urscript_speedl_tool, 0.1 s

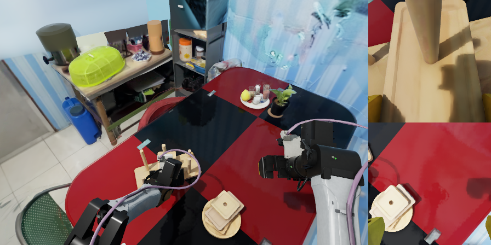R 287 552 315, -1 89 46, 100 2 -3, 94. L -99 776 433, -8 70 71, 100 2 9, 87. Camera 852, -2 72 69, 100 3 0

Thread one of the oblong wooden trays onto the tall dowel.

speedl(in_tool([0.000, 0.000, 0.000, 0.00, 0.00, 0.00]), a=5) # right
rq_move(0) # right
speedl(in_tool([-0.033, 0.000, 0.029, 0.00, 0.00, 0.00]), a=5) # left
rq_move(132) # left
